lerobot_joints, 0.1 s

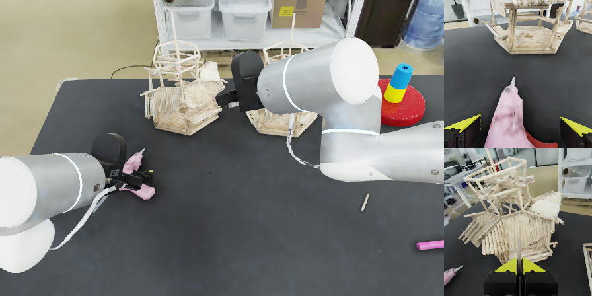R joints -9 -67 19 89 -118 70 69, 740 54 127, 54 57 -62, 54 -80 -26, 3. L joints -11 -53 45 106 47 116 -10, 627 265 16, 66 -25 -71, -34 -94 1, 85. Camera 94 41 690, 67 2 -74, 0 -100 -2
{"right_j1.pos": -9.1, "right_j2.pos": -67.5, "right_j3.pos": 19.0, "right_j4.pos": 88.9, "right_j5.pos": -118.0, "right_j6.pos": 70.2, "right_j7.pos": 69.0, "right_grip.pos": 4, "left_j1.pos": -11.2, "left_j2.pos": -52.9, "left_j3.pos": 45.5, "left_j4.pos": 105.8, "left_j5.pos": 47.0, "left_j6.pos": 116.1, "left_j7.pos": -10.1, "left_grip.pos": 99}

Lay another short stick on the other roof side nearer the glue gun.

{"right_j1.pos": -8.0, "right_j2.pos": -69.8, "right_j3.pos": 18.5, "right_j4.pos": 85.5, "right_j5.pos": -114.0, "right_j6.pos": 72.2, "right_j7.pos": 63.9, "right_grip.pos": 0, "left_j1.pos": -11.2, "left_j2.pos": -52.9, "left_j3.pos": 45.5, "left_j4.pos": 105.8, "left_j5.pos": 47.0, "left_j6.pos": 116.1, "left_j7.pos": -10.1, "left_grip.pos": 100}
